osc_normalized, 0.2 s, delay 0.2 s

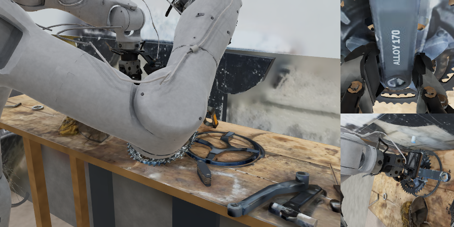R 548 -125 306, 53 80 -29, 32 -51 -80, 120. L 519 125 72, 0 -1 -100, -98 -18 0, 32. Camera -110 -767 360, 64 70 -32, 74 -67 0

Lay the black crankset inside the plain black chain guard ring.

[0.000, 0.000, 0.000, 0.000, 0.000, 0.000, -1.00, 0.001, 0.002, -0.036, 0.000, 0.000, 0.000, 1.00]
